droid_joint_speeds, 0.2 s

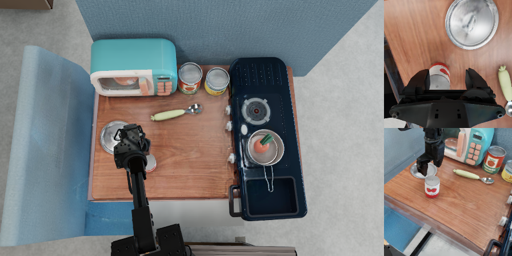R joints 16 13 21 2 52 112, 305 92 85, 0 0 -100, 99 -12 0, 51. Camera 147 3 911, 26 -6 -96, 2 -100 6

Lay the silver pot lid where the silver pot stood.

[0.20, 0.31, -0.42, 0.00, 0.07, 0.54, 0.00]
